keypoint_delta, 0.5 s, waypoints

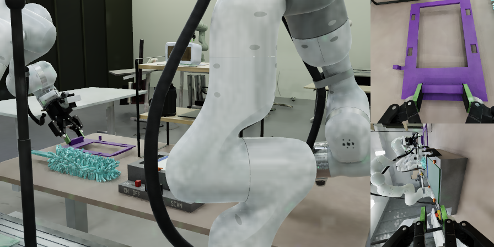R 158 346 1041, -89 20 41, 19 98 -6, 29. L -431 421 1568, 56 77 -30, -47 0 -88, 71. Camera 458, 0 22 98, 100 0 0

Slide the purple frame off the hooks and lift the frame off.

R490532502500485503497495502 L502514499519500535482500465
